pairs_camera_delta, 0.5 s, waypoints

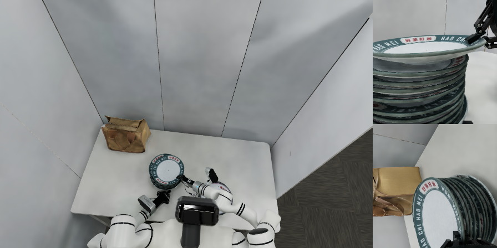R -42 306 1276, -66 -12 74, 43 74 51, 7. L -102 405 1347, 61 -40 69, 76 55 -35, 0. Camera 1387, 2 -54 -84

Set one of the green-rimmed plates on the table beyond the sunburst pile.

R: position x=+1 y=-9 z=-16 rotation rx=+0.0 ry=-0.2 rz=-0.5 grip=-7 | L: rotation rx=+0.0 ry=+0.0 rz=-0.1
